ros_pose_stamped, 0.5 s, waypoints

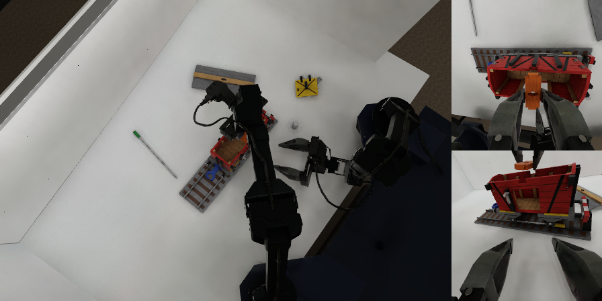R 193 -43 62, 89 35 -30, 31 -94 -18, 66. L 321 -10 161, -7 18 -98, -6 -98 -18, 25. Camera 177 251 1280, 13 -17 -98, -80 -60 0
right_pose: {position: {x: 0.1932, y: -0.0426, z: 0.0617}, orientation: {x: -0.802, y: -0.076, z: -0.569, w: 0.163}}
right_gripper: {position: 0.0656}
left_pose: {position: {x: 0.3209, y: -0.0095, z: 0.1611}, orientation: {x: -0.995, y: 0.029, z: 0.035, w: 0.092}}
left_gripper: {position: 0.0252}

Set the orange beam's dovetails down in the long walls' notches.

right_pose: {position: {x: 0.1932, y: -0.0425, z: 0.0616}, orientation: {x: -0.802, y: -0.076, z: -0.569, w: 0.163}}
right_gripper: {position: 0.0652}
left_pose: {position: {x: 0.3194, y: -0.0076, z: 0.1561}, orientation: {x: -0.994, y: 0.029, z: 0.040, w: 0.097}}
left_gripper: {position: 0.0000}
